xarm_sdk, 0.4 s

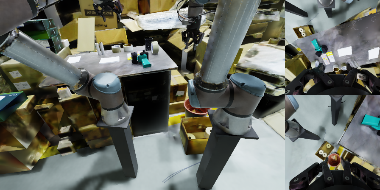R 396 -126 897, -1 0 -100, 67 74 -1, 50. L 370 341 1080, 46 0 -89, 2 100 0, 88. Camera -475 19 1159, 79 17 -58, 16 -98 -8
right.set_servo_cartesian([395.9, -126.5, 896.6, -179.6, -0.2, 137.7])
right.set_gripper_position(485)
left.set_servo_cartesian([370.2, 341.2, 1080.3, 179.8, 27.5, 179.1])
left.set_gripper_position(850)

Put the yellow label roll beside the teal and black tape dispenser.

right.set_servo_cartesian([375.6, -234.2, 770.8, -179.9, 0.0, 154.1])
right.set_gripper_position(502)
